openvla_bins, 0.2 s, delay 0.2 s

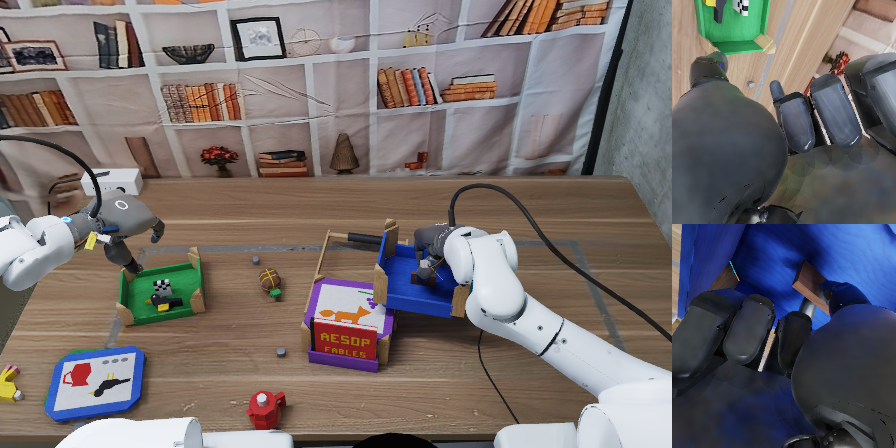R 166 100 1093, 2 73 68, -24 66 -71, 7, tips -54 -156 227, -53 -169 226, -28 -136 138, -7 -141 132, 7 -152 120. L -352 52 1028, -20 49 85, 25 -81 53, 51, tips -70 137 222, -70 199 222, -32 148 126, -15 158 120, 5 162 111. Camera 963, -1 -73 -68

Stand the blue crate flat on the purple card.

108 129 125 128 127 127 0 128 128 128 128 128 128 128 128 128 128 128 128 128 128 128 128 128 128 128 128 128 141 128 128 128 128 128 128 128 128 128 128 128 128 128 128 128
